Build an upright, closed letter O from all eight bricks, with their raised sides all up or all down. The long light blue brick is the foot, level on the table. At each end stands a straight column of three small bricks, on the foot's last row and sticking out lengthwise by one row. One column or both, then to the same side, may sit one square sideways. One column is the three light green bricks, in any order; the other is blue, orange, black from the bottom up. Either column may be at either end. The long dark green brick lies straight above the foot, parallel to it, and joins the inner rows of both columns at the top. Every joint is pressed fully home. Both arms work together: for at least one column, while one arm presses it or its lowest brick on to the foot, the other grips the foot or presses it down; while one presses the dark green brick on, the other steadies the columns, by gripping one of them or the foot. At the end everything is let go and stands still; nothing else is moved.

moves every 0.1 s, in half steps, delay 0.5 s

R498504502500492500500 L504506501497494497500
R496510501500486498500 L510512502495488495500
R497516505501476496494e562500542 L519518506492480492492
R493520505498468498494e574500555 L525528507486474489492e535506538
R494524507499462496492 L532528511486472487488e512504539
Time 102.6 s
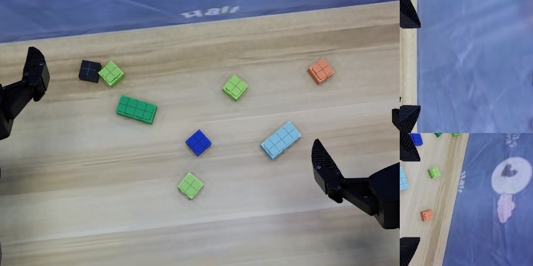C579 R551695290471561574593501536106e598619171 L430695317494560580600498509105e449654187

R494524507501462496494 L528528510486470487491
R496526509501462496493 L533532509485470486490
R496526509501464494495 L532532511485472486493
R496524509501464494493 L530530513486472487490
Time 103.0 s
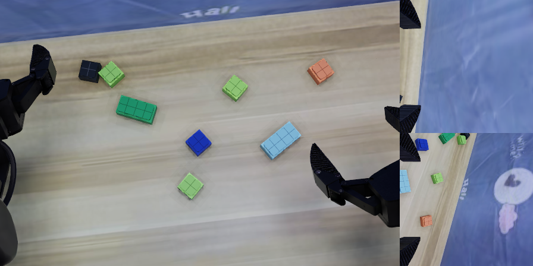C579 R549697290462562569588501547104e605619175 L431699317487565575598495521103e455654191

R492524507501462496495 L528530510486470487493
R494526507501462496493 L533532509485470486490
R494528509499462496495 L532532511485470486493
R494526509499462496493 L532530511485470486490
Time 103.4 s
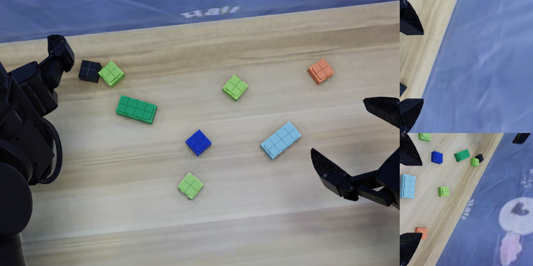C579 R547702290447563558574500567096e615620186 L436704318478573565591490541091e456655198

R494524509501462496495 L532530511485470486493
R492526507501464496493 L532530511486472487490
R492528508501464496495 L530530511486472487493
R492526508500462498493 L527530508484470488490
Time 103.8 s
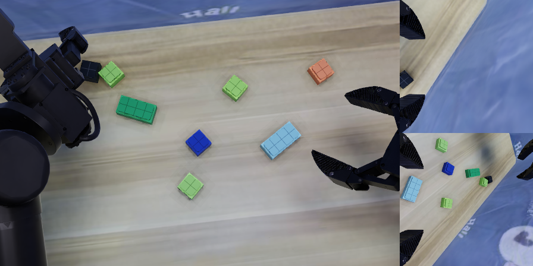C579 R545708291434564539550498587088e622622200 L442711320472583549576487564080e455654207

R494526511501462496495 L525528509484470488493
R494526511501462496493 L523528509486470489491
R492524510501462496495 L519530508486470489494
R493524513501464496493 L515534507486472489500
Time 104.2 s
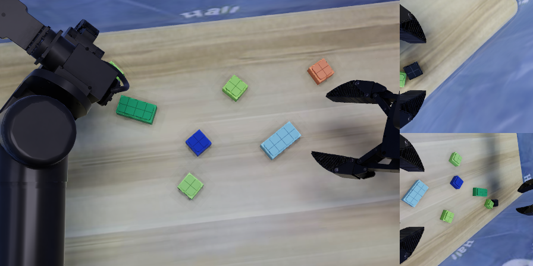C579 R544713292428566520525498597081e625624214 L448718321472590533558488581069e454653217

R489524512498464498495 L509536506486474491500
R490524510498464498493 L503526505489482494500
R489524512500464498495 L497514503494490499500
R491524512500466498493 L497504503
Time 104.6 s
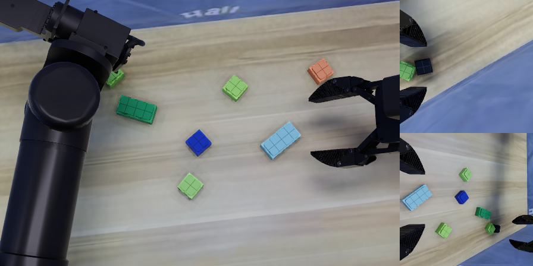C579 R542718292426568499497498600074e622629228 L453724322475595517536493593059e453649228

R491520512500470498495 L500502502
R494514509500478498500 Le482494508
R494512507500482498495 Le477492509
R495514505500480498500 L493498503
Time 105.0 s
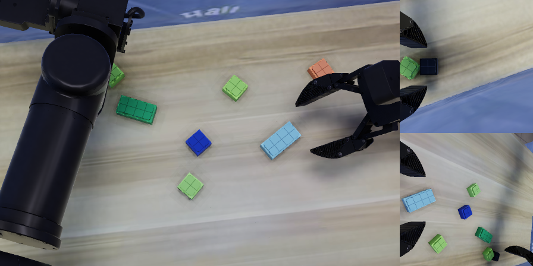C579 R541723293431569479470499595067e615635240 L455731323479598504521500598057e452644238

R493514505500478498500 L497498503
R495508505500486498500 L500500500
R497506505500492500500
R500508502500490500500 Le476490509
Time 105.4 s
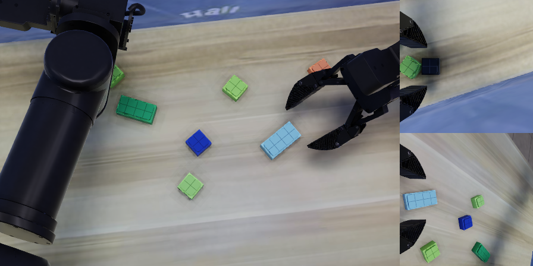C579 R540727294438570466452500587062e606638251 L455731323480598503519501598057e450642240

R498504502500492498500 Le477490509
L493496505
hold
L505502495
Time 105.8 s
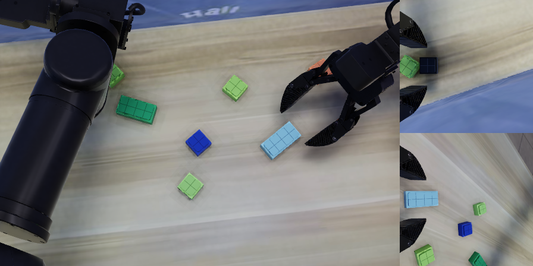C579 R539729294443571459441500581059e599639257 L455731323479598504520500598057e449642241

L503502495
hold
hold
hold
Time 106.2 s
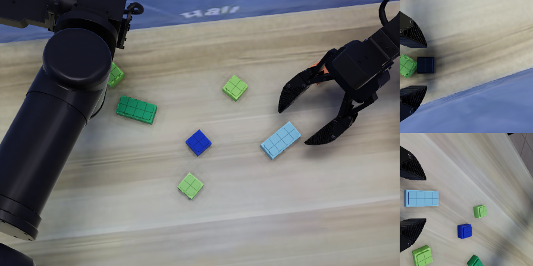C579 R538730295445571457438500579059e596639260 L454731323478598504520500598057e447641242

hold
R492518492498500500490 L494516501500500498491
R485534486498500500490 L489532502500500498491
R481540486500500502489 L488540497498498500490
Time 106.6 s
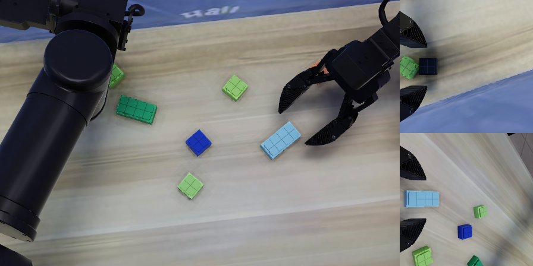C579 R538730294445571457438500579059e596639260 L455731323479598504520501598057e447641242

R486540491500500502493 L494538499498498500494
R493532496 L498532500
R494524499 L498526498
R498514502 L502514498e499490514
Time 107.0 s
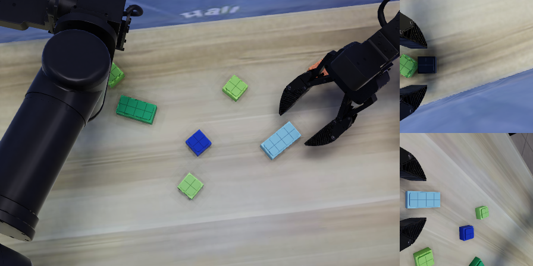C579 R538732294445571456438501578054e594639261 L454733323480598504520500598053e447640242

R498506502 L502506498e494492509
R497500503500502500460 L494500501501502504460
R498500500500500502460 L496502499500500502460
R496500499500500502465 L498502498500502500465
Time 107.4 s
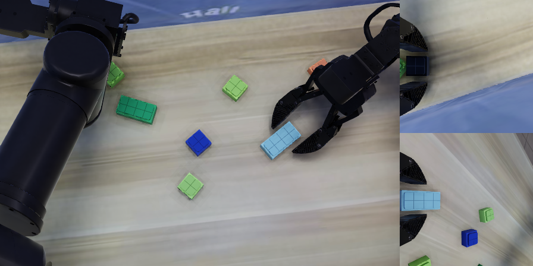C579 R536739292445571456438501578046e586640265 L452740323480598504519500598046e450639245

R496500499500500502471 L495506493498502500469
R496500499500500500471 L499504496498500500470
R500500500500500500471 L501504496498500500470
R500486502 L499482496
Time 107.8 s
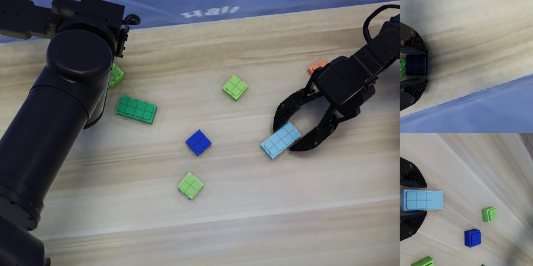C579 R536741292445571456438501579033e579639270 L453741324480598504518500598033e450637247

R500478500 L499482496
R500464500e595516429 L502470502
R493452474500502500490e600510415 L515458489502504500490
R480448459 L523448478502506500490
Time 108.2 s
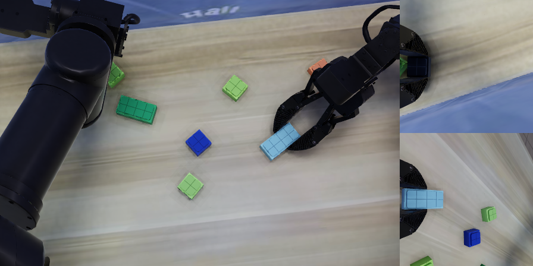C579 R536741292445571456438501579030e579639270 L453741324480598504519500598030e450637247

R472470439500504502490 L540472459502512498490e457516464
R467490434 L547492453502514498490e463512465
R467502427500506500490 L547500443500516500490
R481500457 L532500466500510500490
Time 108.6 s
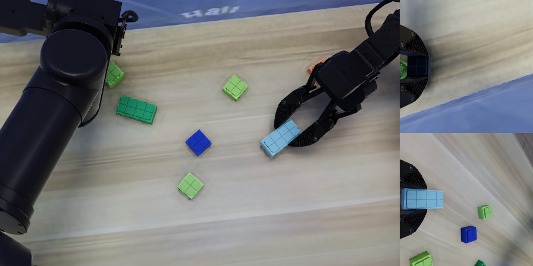C579 R535735292445571457439501579030e591641261 L453736322480598503519501598030e446639244

R484500453498504500490 L530500466500510500490
R476502450500506500490 L536498457500514500490
R466502429500506502490 L550502441500516498490
R480502451 L533502460500510500490
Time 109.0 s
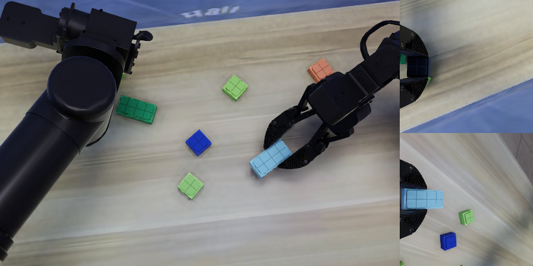C579 R529730282443571459442501581030e602641248 L459731314480598505526500596030e438642237

R481504455498504500490 L533502460500510500490e486500491
R475508454500506498490 L541498454502512500490e482500488
R470508438500506500490 L549498443500518500490
R479504456 L532498464500512498490
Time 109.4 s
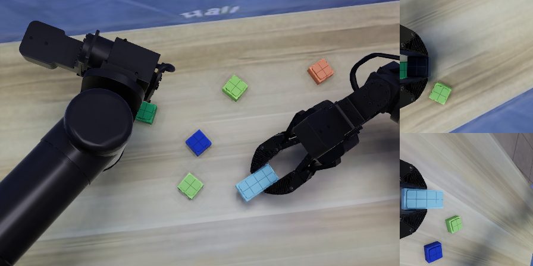C579 R524730272441571461445500584030e606641240 L466731306481598507535500594030e436644232

R489516473 L530506464500510498490
R494528489 L533508462502512500490
R495530487 L538510455500514500490
R495518495 L522504474500508500490
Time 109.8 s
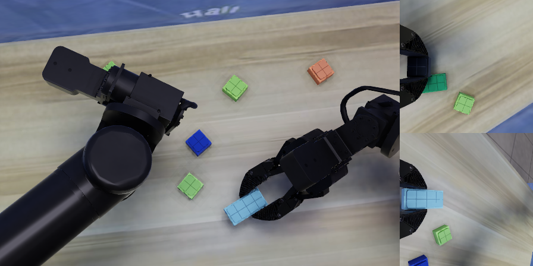C579 R519731263440571464448500586030e607642233 L473731296481598508542501591030e434645228

R497514497 L511514488e498496508
R498514500 L508522493e502496511
R500516500 L503524495
R500512502 L507516497
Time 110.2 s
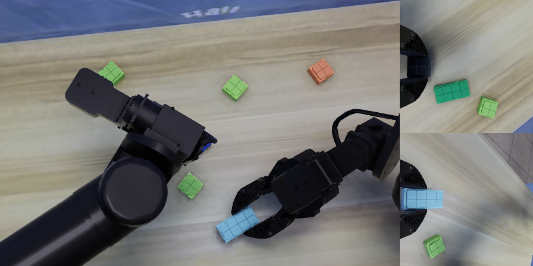C579 R517735257439571464449501586030e606643230 L480733288482598510550500587030e433647225

R500512502 L504514499
R500512500 L504514499
R500512500 L502516498
R500508500 L504514499
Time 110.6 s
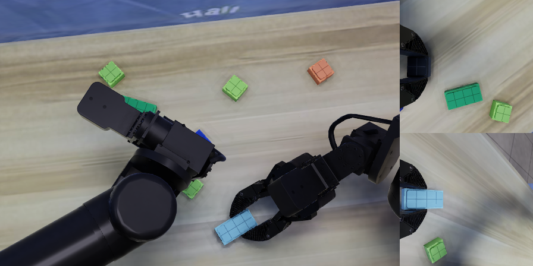C579 R516738257439571464449501586030e605644230 L482736285482598511552500586030e434647225

R498504500 L504514499e501496513
L504512499e499494514
L502504502
L502504502
